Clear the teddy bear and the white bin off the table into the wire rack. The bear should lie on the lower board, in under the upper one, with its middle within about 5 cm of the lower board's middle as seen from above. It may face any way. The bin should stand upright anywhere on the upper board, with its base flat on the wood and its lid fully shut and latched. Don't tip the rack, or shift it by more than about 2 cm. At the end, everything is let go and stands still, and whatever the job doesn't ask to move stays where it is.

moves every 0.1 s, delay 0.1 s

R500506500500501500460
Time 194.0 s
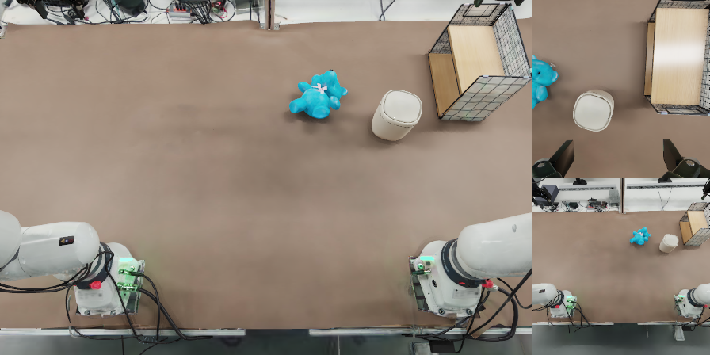C569 R637643419503600499600497503089e637592302

R500513500500502500460
R499531500500505500460
R498546499501508501460
R497565497501510501460
R497576494501512501460
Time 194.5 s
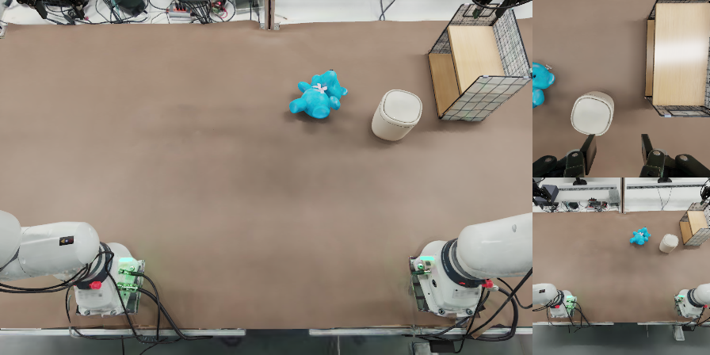C569 R637654421503600498600497498036e637592302

R496582491501514501464
R495583489502514501480
R491581486502514502490
R488580485502514502500
R477574478502513502500
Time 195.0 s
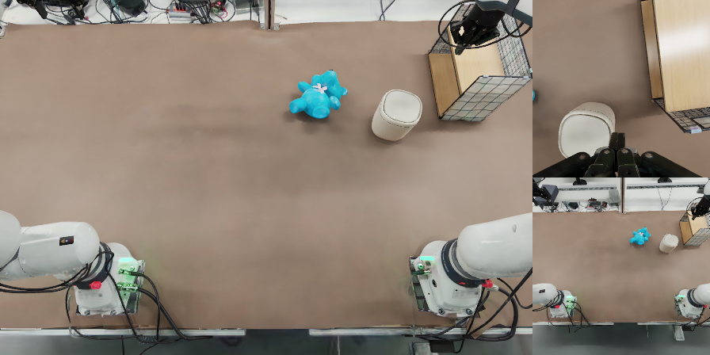C569 R637684419502600498599497484000e637592302

R467570473502512502500
R455557466501509502500
R449545461501507502500
R451528462501505502500
R457515464502504502500
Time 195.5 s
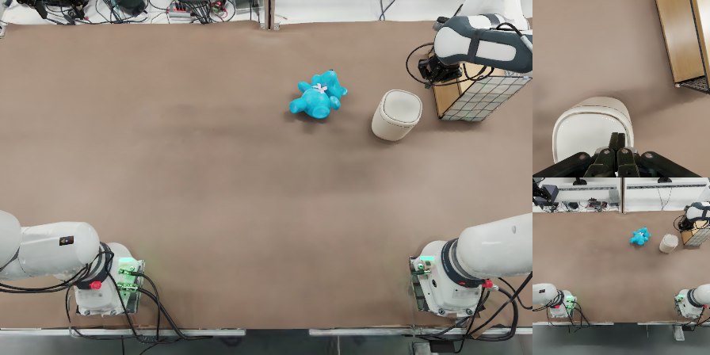C569 R624710409502600498596497473000e635592302

R469503471502503502500
R479496477503503502500
R489492485503502501500
R495492490502502501500
R497492492502502501500
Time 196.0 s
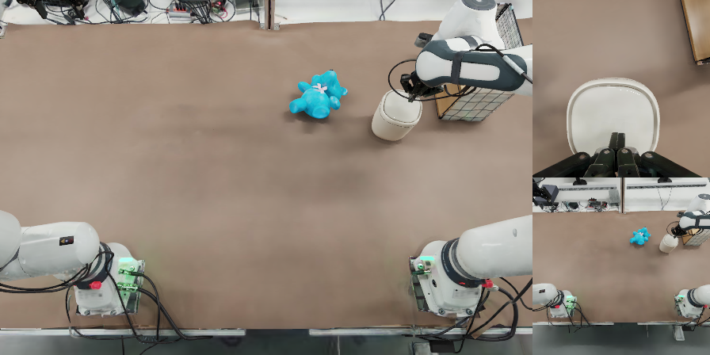C569 R614714402502600498596498472000e634591299

R498493494502502501500
R498493494502502502500
R498493494502502502500
R498493494502502501500
R498493494
R498492494
R498492494
R498492494
R498492494
R498493494
R498493494
R498495495
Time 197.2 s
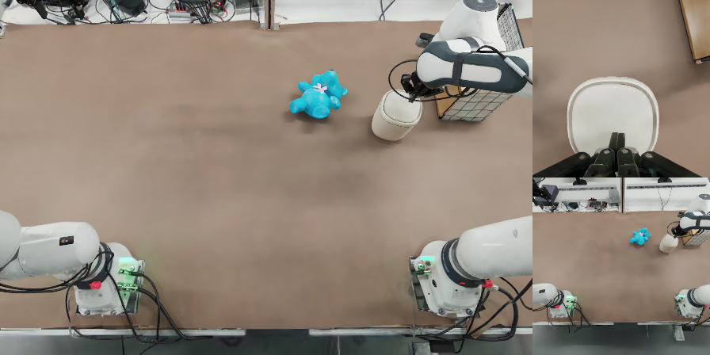C569 R614713401502600499596498471000e634590298

R498497497
R497499498
R497499499
R497499499
R497499499
R497499499
R497499499
R498499499
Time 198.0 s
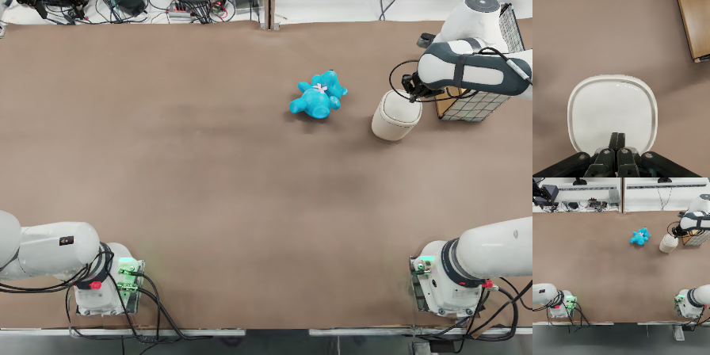C569 R614712401501600500596499471000e634590296

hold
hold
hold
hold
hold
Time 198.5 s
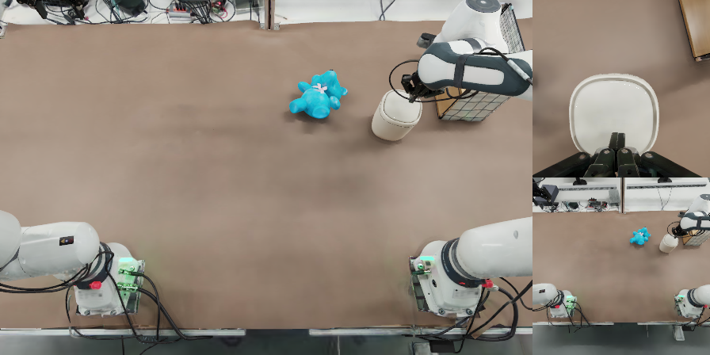C569 R614712400501600500596499470000e634590296

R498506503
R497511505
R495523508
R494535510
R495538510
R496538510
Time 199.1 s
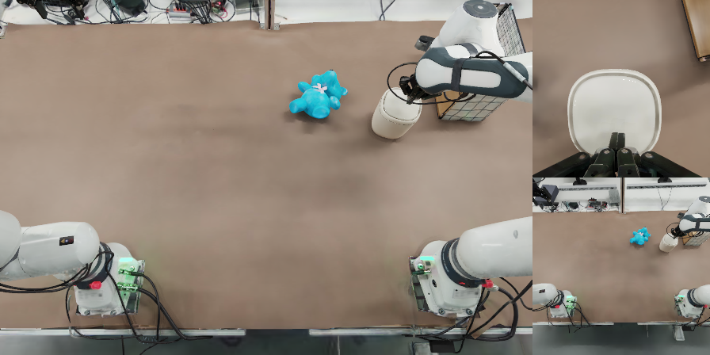C569 R612717401500600502595500470000e634591298

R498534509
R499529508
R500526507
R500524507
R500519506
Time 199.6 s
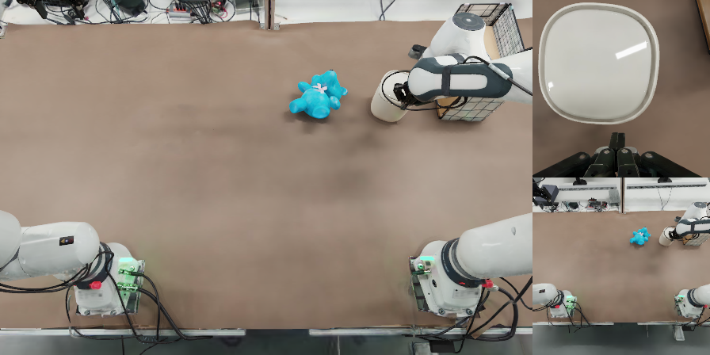C569 R612725401500600501595501470000e633592303

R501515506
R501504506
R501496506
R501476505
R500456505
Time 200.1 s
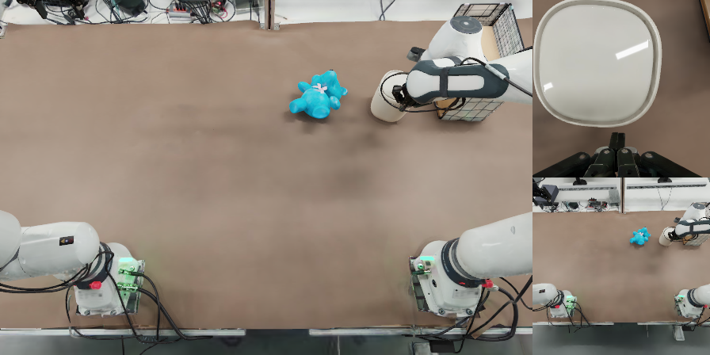C569 R612726402500600501595501470000e633592302

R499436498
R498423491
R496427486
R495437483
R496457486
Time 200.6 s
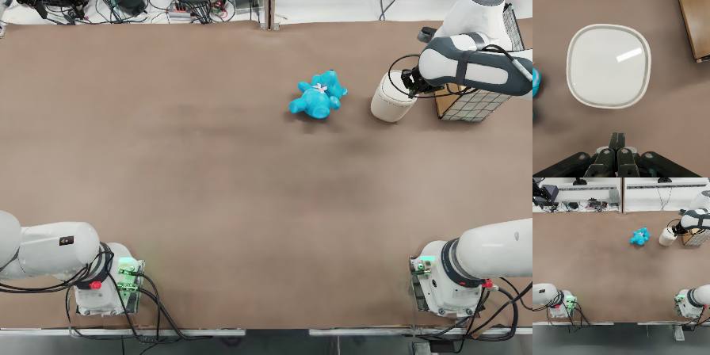C569 R611705400501600502595500470000e634589292

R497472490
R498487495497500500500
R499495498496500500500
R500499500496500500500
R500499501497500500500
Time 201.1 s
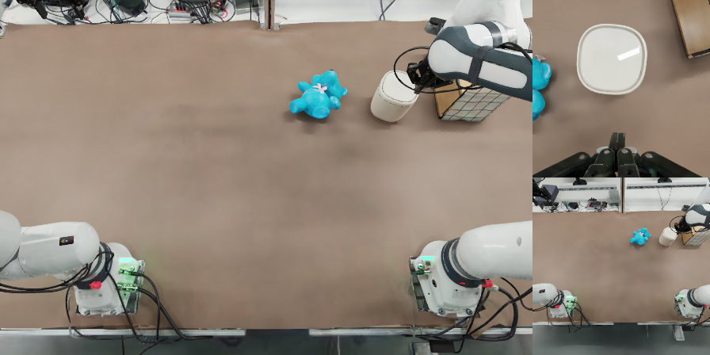C569 R610695397500600502595500470000e635588284

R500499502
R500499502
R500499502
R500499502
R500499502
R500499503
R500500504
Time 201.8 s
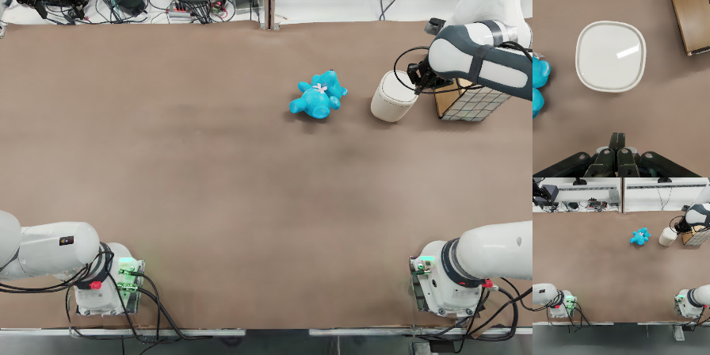C569 R610695396500600501595500470000e635588284

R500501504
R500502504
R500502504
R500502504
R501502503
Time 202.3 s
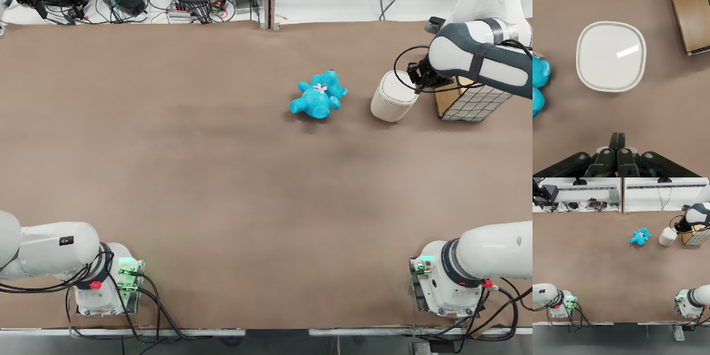C569 R610695396500600500595500470000e635588284

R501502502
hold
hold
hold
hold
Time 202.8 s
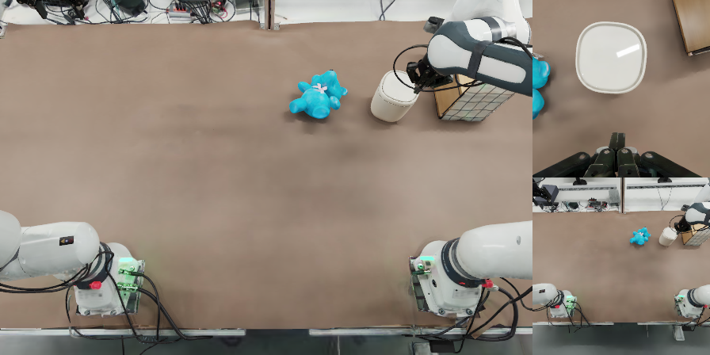C569 R610696397500600500595500470000e634589287

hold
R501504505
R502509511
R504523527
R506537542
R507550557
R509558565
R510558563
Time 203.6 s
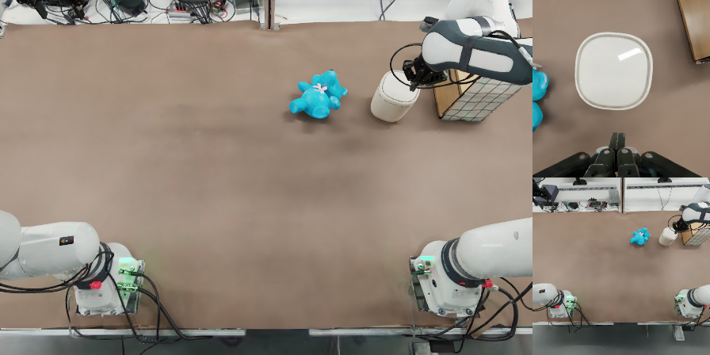C569 R611704406499600499595501469000e634591297

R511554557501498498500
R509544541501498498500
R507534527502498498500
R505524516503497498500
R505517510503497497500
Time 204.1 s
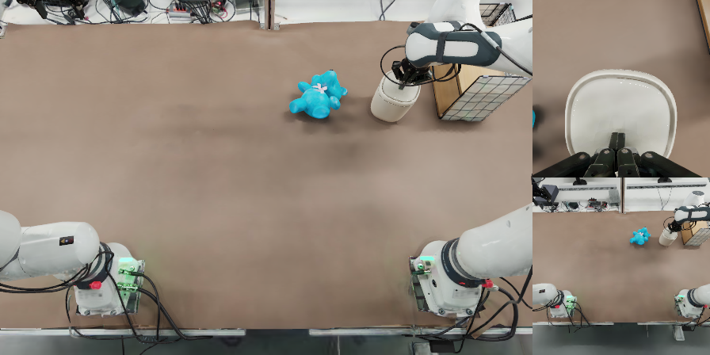C569 R612724421498600497595500468000e632598318

R505516507503497498500
R504521506503497498500
R504521506503497498500
R504521506503498498500
R504514506503498498500
R504507506503498498500
R504487505503498498500
R504467504503498498500
R503446499503498498500
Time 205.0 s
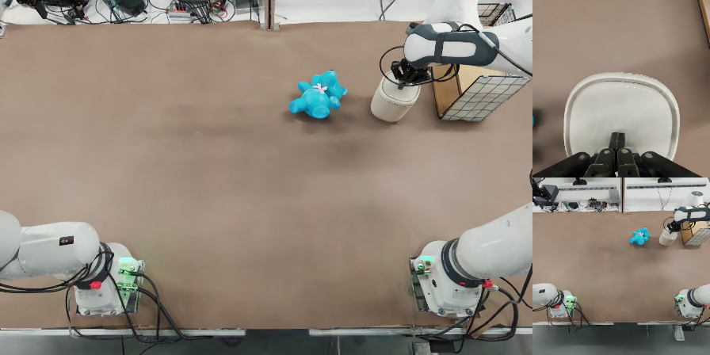C569 R612722422499600498595501468000e632598318

R502428490502498498500
R500427482502498498500
R499433477502498498500
R498451479502498498500
R498468482
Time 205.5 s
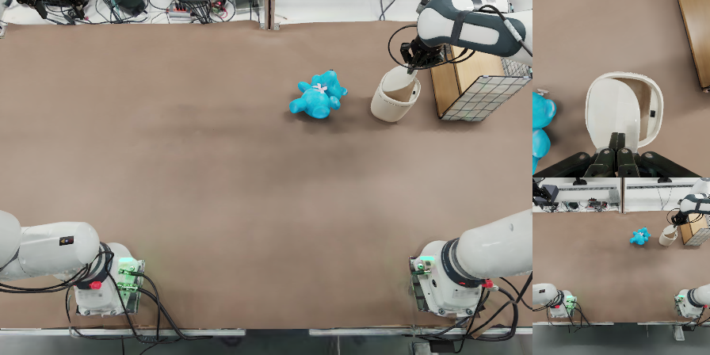C569 R612699420499600499595500469000e633594310

R500484487
R501494489
R501498491
R501499491
R501499492
R501499492
R501499492
R501499492
R501499492
R502498492
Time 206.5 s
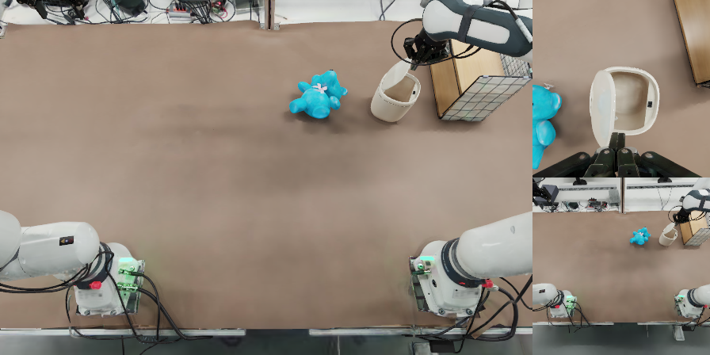C569 R611696419499600499595500470000e633593306

R502498493
R503497495
R504497497
R504498499
R504498499
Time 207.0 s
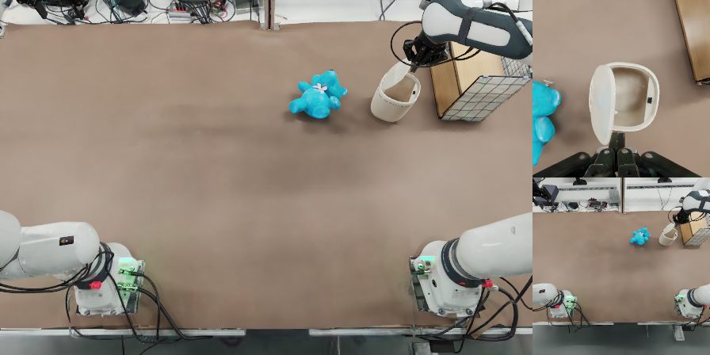C569 R611696417500600499596500471000e633592304

R504498500
R504498500
R504498500
R504498500
R504498500
R504498500
R503499500
R502500500
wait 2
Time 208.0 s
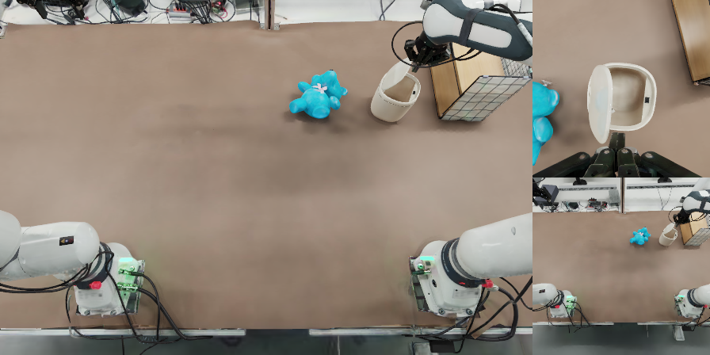C569 R611695416501600499596499471000e633592303

R500501502
R500501502
R500501502
hold
hold
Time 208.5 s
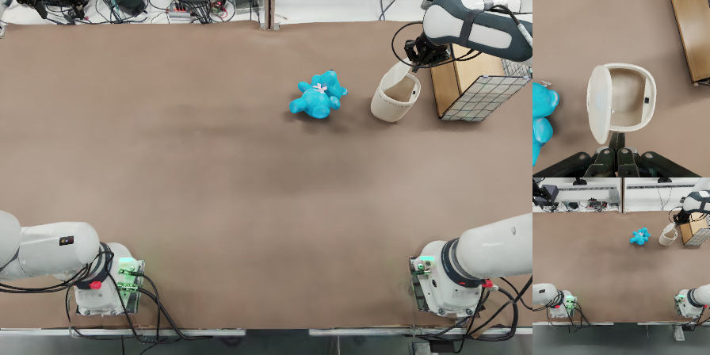C569 R612695416501600500596499470000e633592303

R507500501500501500540
R513500501500503500540
R529500500500505500540
R542500499500508500537
R544506499500508500524
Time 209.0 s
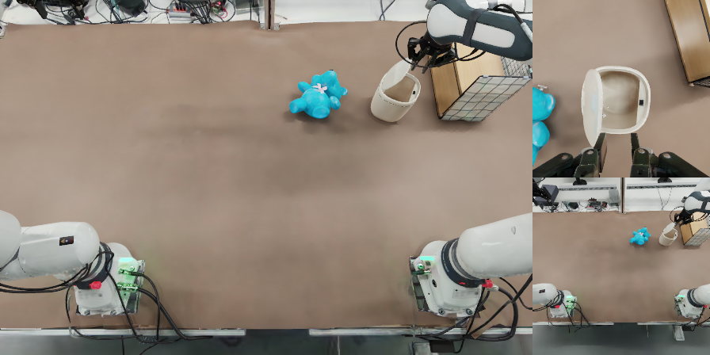C569 R617696417501600500594499466039e634592303

R540513499500507500511
R523532499500504500500
R510548500
R500562502
R496571505
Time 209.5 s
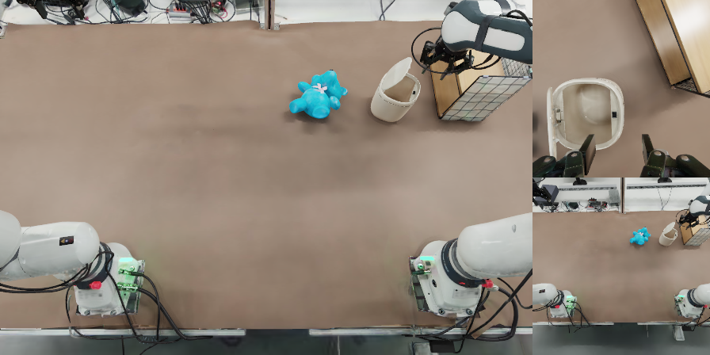C569 R628705416501600501591499460051e636592305

R495567507
R495560508
R496551508
R496544507
R497535506
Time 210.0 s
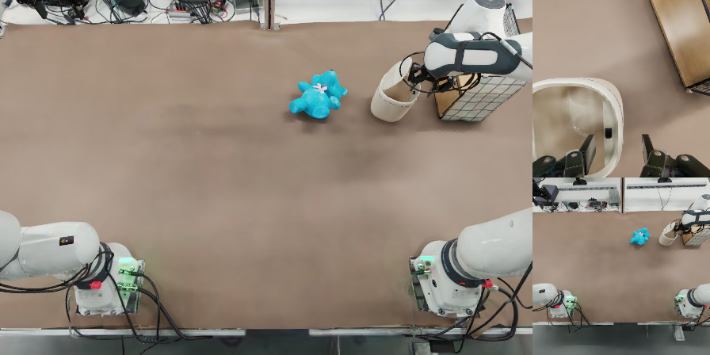C569 R627726416501600500592500460051e636596313

R497529506
R497519506
R497513506
R497509505
R497507505
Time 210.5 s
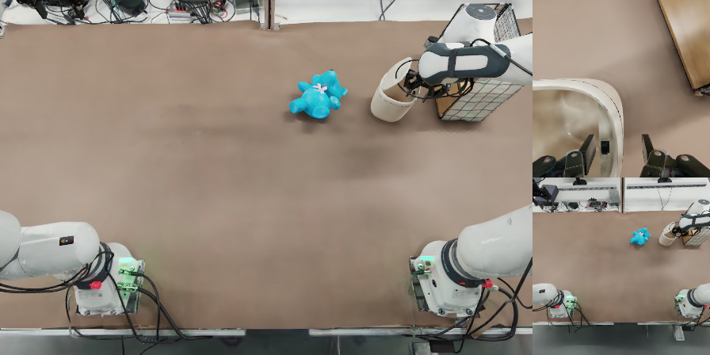C569 R627731416500600500592500460050e636598317

R497507505
R498507505
R498507505
R498507505
R499507506
R499506506
R500506506
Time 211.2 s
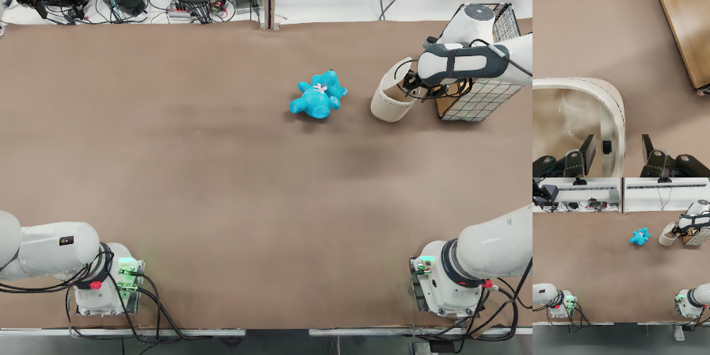C569 R626732416501600500592500460050e636598318

R501504506
R501503506
R501503506
R501503506
R501503506
R501502506
R501502505
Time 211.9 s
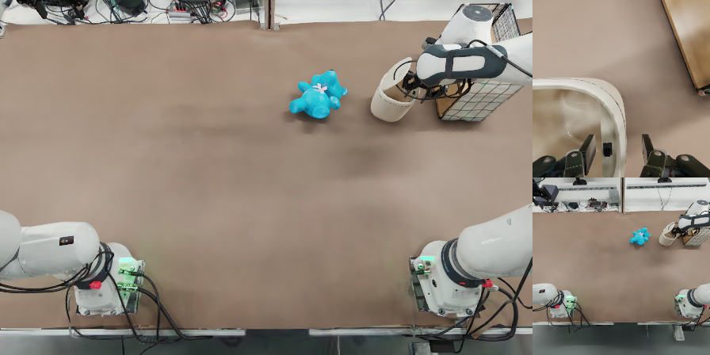C569 R626733416501600500592499460050e635598318

R500501503
hold
hold
hold
hold
R501499500500500500460
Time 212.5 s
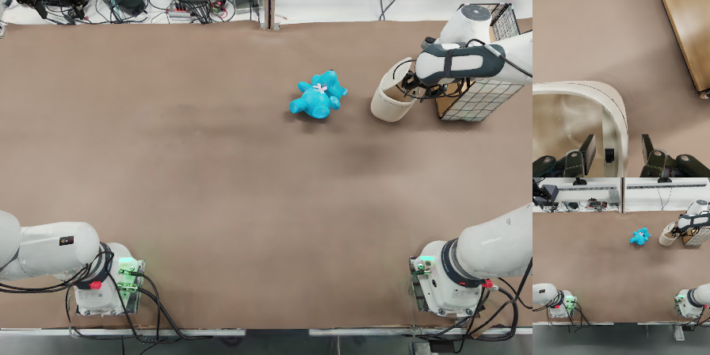C569 R626733417501600500592499460050e635599319

R501499500500500500460
R501499500500500500460
R500500500500500500466
R500500499499500500476
R500500499499500500476
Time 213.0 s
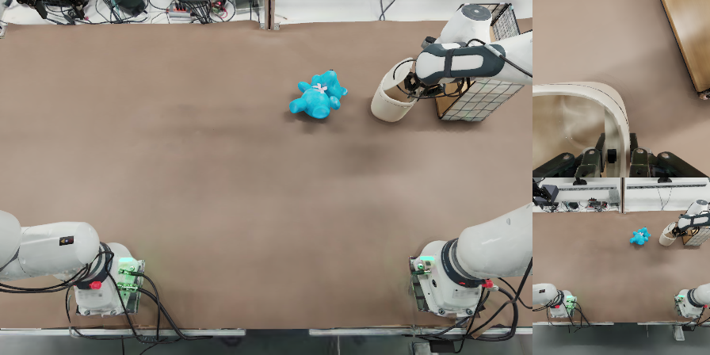C569 R626733417501600500592499460024e635599319

R500500499499500500476
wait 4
R500492499
R500484499
R500462499
R500441500
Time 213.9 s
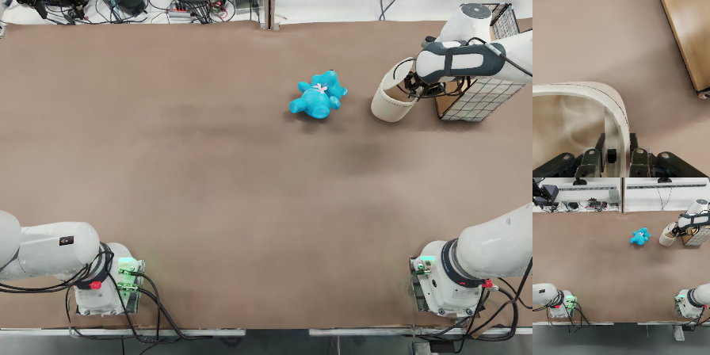C569 R626732417501600498592498460024e635598318

R500420498
R500405496
R499400493
R499401492
R503415497502498502490
